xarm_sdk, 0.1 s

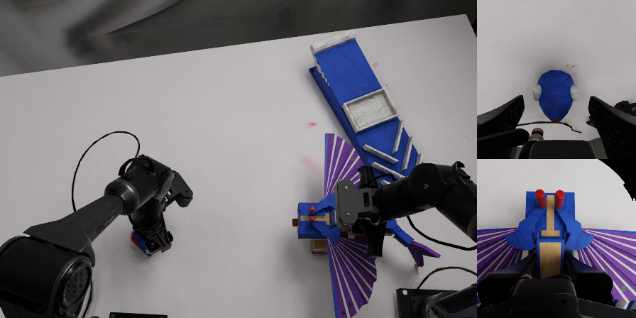R 182 -151 112, 5 43 -90, 99 -12 0, 31. L 211 265 61, -21 33 -92, -85 -53 0, 86. Camera -4 -1 843, 42 6 -91, -8 -99 -10
right.set_servo_cartesian([181.7, -150.9, 112.3, 179.9, -25.6, 83.0])
right.set_gripper_position(264)
left.set_servo_cartesian([211.2, 264.8, 61.1, 179.8, 23.0, -57.8])
left.set_gripper_position(734)

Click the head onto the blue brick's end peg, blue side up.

right.set_servo_cartesian([181.5, -150.9, 112.3, 179.9, -25.7, 82.9])
right.set_gripper_position(0)
left.set_servo_cartesian([210.9, 264.6, 59.1, 179.8, 22.9, -57.7])
left.set_gripper_position(739)
